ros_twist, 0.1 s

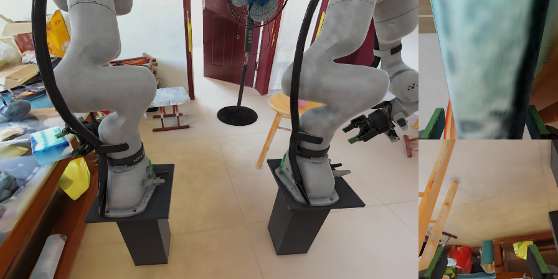R 200 -611 338, 22 60 -77, -94 34 -1, 91. L 129 597 387, -74 67 -4, 4 -2 -100, 91. Camera -524 66 847, 82 -5 -57, -6 -100 0

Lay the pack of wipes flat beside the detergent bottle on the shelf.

right_twist: {linear: {x: 0.000, y: 0.000, z: 0.000}, angular: {x: 0.00, y: 0.00, z: 0.00}}
right_gripper: {position: 0.091}
left_twist: {linear: {x: -0.001, y: 0.000, z: -0.003}, angular: {x: 0.00, y: 0.00, z: 0.00}}
left_gripper: {position: 0.090}
